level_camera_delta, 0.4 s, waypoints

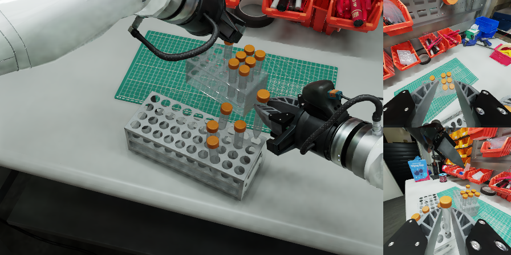R 115 597 483, -63 34 70, 75 7 65, 15. L 66 533 609, 56 70 45, 62 1 -78, 32. Camera 765, 0 80 60, 100 0 0

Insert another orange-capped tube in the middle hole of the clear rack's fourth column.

R483432555502500500485 L506450441499501499501
